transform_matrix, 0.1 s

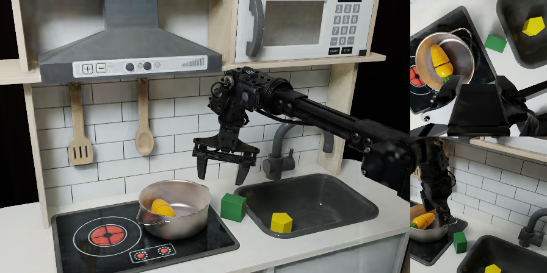R 331 52 113, 20 2 -98, -48 -87 -12, 48. Camera -193 332 420, 84 -40 -38, -42 -91 3
matrix: 0.855 -0.481 0.195 0.331 -0.495 -0.869 0.024 0.052 0.158 -0.117 -0.980 0.113; gripper: 0.048

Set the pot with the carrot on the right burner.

matrix: 0.849 -0.483 0.214 0.327 -0.500 -0.865 0.030 0.051 0.171 -0.132 -0.976 0.122; gripper: 0.050
